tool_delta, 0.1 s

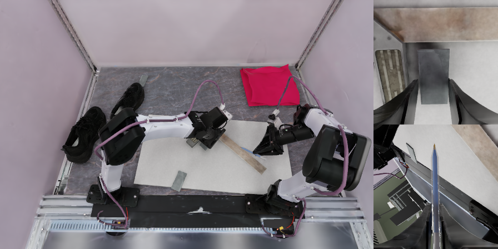R 248 735 299, -77 64 2, 61 75 -26, 9. L 74 806 381, 34 88 34, 71 0 -71, 37. Camera 851, -2 87 50, 100 3 0

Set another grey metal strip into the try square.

R500500500500500500491 L496501507499501500485
